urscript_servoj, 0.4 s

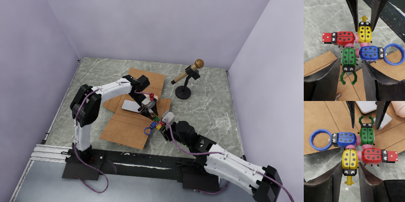R joints 56 38 19 -8 3 -2, 157 -88 121, 55 71 -45, 81 -59 6, 26. L joints -39 114 87 -61 67 88, 219 -46 133, -54 -74 -40, -80 60 -4, 35. Camera -173 -46 924, 53 2 -85, 8 -100 2
servoj([0.9702, 0.6704, 0.3238, -0.1377, 0.0533, -0.0332]) # right
rq_move(179) # right
servoj([-0.6865, 1.9932, 1.5265, -1.0715, 1.1633, 1.5405]) # left
rq_move(151) # left

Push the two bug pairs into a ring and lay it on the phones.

servoj([0.9665, 0.6741, 0.3345, -0.1275, 0.0363, -0.0312]) # right
rq_move(255) # right
servoj([-0.6642, 2.0046, 1.5459, -1.1296, 1.1687, 1.5945]) # left
rq_move(153) # left
